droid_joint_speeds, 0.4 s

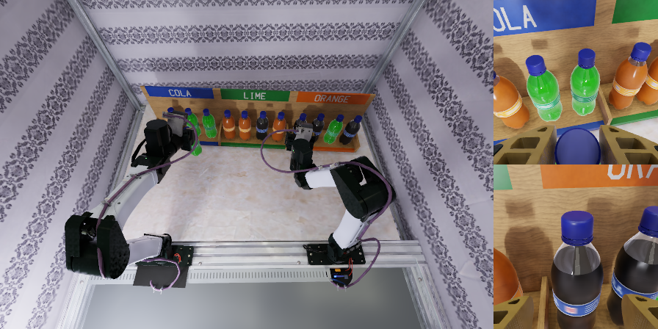R joints 23 103 39 53 35 5, 449 -211 136, 97 -20 -15, -20 -98 1, 60. L joints -6 74 49 1 7 3, 407 225 215, 88 -25 -42, -27 -96 0, 28. Camera -104 1 848, 49 1 -87, 0 -100 -1

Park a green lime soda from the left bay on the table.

[0.00, 0.00, 0.00, 0.00, 0.00, 0.00, 0.39, -0.40, -0.04, -0.04, 0.00, -0.09, -0.03, 1.00]
